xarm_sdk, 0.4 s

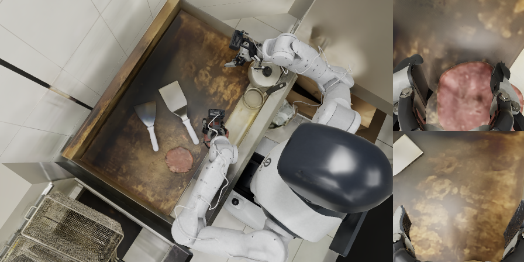R 461 -347 190, 79 21 -57, 25 -97 -2, 120. L 365 -76 27, 43 -47 -77, -85 -50 -16, 78. Camera 339 127 1209, 6 -11 -99, -86 -52 1
right.set_servo_cartesian([461.2, -347.5, 189.8, -178.3, -54.9, 13.0])
right.set_gripper_position(850)
left.set_servo_cartesian([365.1, -75.6, 27.1, -168.4, -38.1, -66.6])
left.set_gripper_position(550)

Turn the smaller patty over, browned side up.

left.set_servo_cartesian([307.9, -25.0, 48.0, -137.5, -25.2, -108.8])
left.set_gripper_position(325)
